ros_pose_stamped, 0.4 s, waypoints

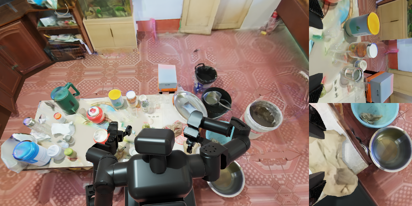R 207 -278 70, -9 -21 -97, -80 59 -6, 64. L 368 211 223, 80 -16 -58, -19 -98 1, 82. Camera -123 16 1335, 50 -3 -87, -10 -100 -2
right_pose: {position: {x: 0.2070, y: -0.2778, z: 0.0702}, orientation: {x: 0.445, y: -0.888, z: 0.075, w: 0.087}}
right_gripper: {position: 0.0640}
left_pose: {position: {x: 0.3677, y: 0.2109, z: 0.2225}, orientation: {x: 0.885, y: -0.082, z: 0.456, w: 0.048}}
left_gripper: {position: 0.0824}

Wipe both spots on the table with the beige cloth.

right_pose: {position: {x: 0.1999, y: -0.2765, z: 0.0647}, orientation: {x: 0.481, y: -0.868, z: 0.072, w: 0.099}}
right_gripper: {position: 0.0632}
